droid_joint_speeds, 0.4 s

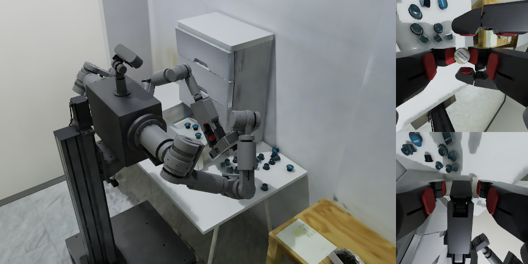R joints 149 -78 62 101 69 -105 -29, 433 -126 177, 15 61 -78, -99 4 -15, 98. L joints -144 -104 150 -85 -49 82 -71, 434 -133 167, 7 -60 -80, -18 -79 58, 6. Camera -550 -1267 1316, 49 67 -56, 81 -59 0

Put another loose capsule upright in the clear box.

[-0.49, 0.27, 0.55, 0.34, 0.12, 0.00, -0.16, 0.00, -0.20, 0.17, -0.17, -0.28, -0.22, 0.33, -0.16, 1.00]
